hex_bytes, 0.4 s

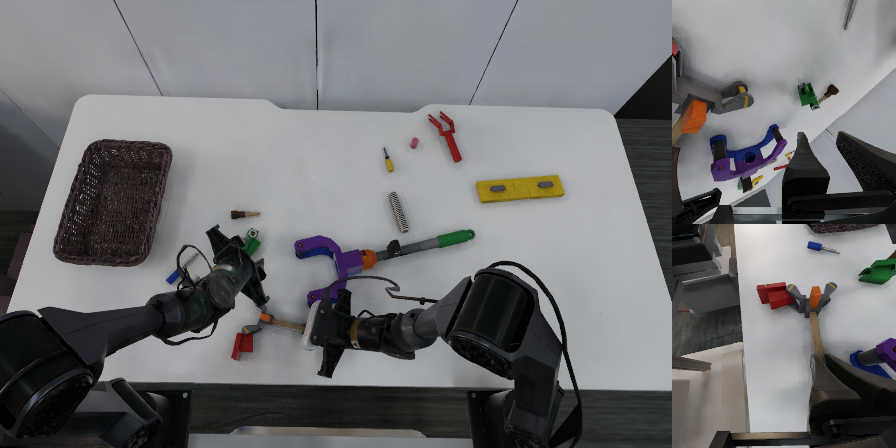R -30 878 162, -69 71 16, 24 1 97, 9. L -147 797 294, 12 77 63, -55 -48 68, 43. Camera 903, 2 91 41, 100 -3 0

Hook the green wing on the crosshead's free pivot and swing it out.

800800800800800800FFF7758569EC5B5949382908
